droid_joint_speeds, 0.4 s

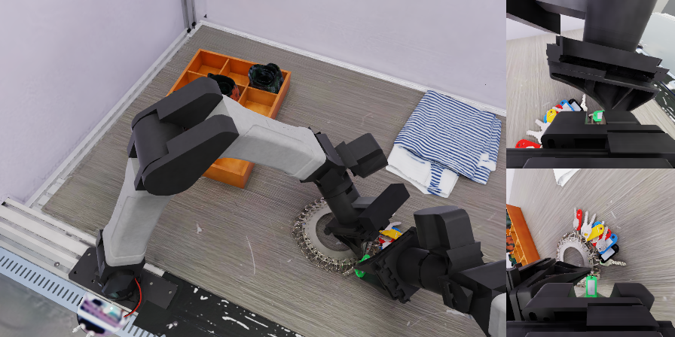R joints 39 68 33 -22 -5 69, 178 -91 55, 37 41 -83, -37 -76 -54, 18. L joints -47 116 76 -23 45 54, 227 -79 25, -31 -71 -63, -92 38 2, 1. Camera -126 -3 719, 53 22 -82, 40 -92 1

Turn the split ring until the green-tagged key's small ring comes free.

[-0.10, -0.07, -0.08, 0.05, -0.12, -0.03, 1.00, 0.10, -0.03, -0.19, 0.34, 0.27, -0.09, 1.00]
